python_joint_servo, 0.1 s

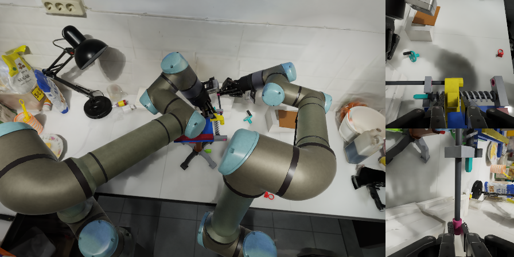R joints 69 -76 95 -100 -38 -24, 632 -136 283, 19 77 -61, -10 63 77, 12. L joints 47 -87 100 -126 -107 -141, 477 -97 317, 8 -48 -88, -99 -10 -3, 25. Camera -96 -38 1053, 56 2 -83, 6 -100 2
right.servo_j([1.213, -1.332, 1.654, -1.752, -0.668, -0.427])
right.gripper.move(0.012)
left.servo_j([0.826, -1.522, 1.740, -2.207, -1.865, -2.461])
left.gripper.move(0.025)

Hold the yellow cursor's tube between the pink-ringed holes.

right.gripper.move(0.000)
left.servo_j([0.842, -1.559, 1.658, -2.086, -1.873, -2.444])
left.gripper.move(0.026)
